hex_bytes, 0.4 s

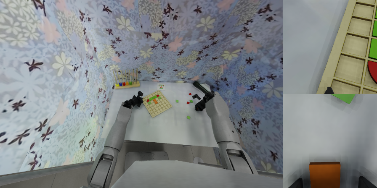R 523 811 357, 1 100 0, 85 -1 53, 49. L 8 805 452, 58 55 60, 71 1 -70, 0. Base. Camera 824, 0 85 53, 100 0 0

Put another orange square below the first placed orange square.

80B7B58038668117F8D267FF7FE7FE800800800FFF800800800
